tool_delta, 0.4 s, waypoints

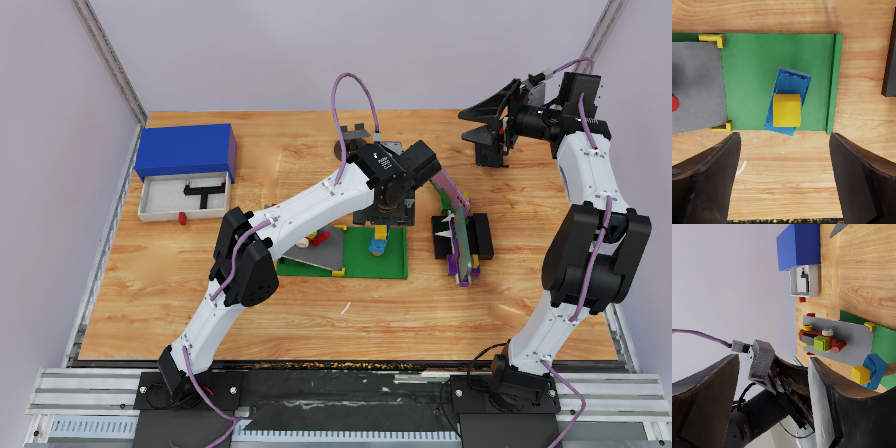R 237 669 635, -80 27 54, 27 96 -7, 50. L 76 807 506, 2 88 47, 100 0 -5, 62. Camera 958, -2 85 52, 100 2 0

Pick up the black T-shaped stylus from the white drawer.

R500500500500500500499 L534453467498496503508
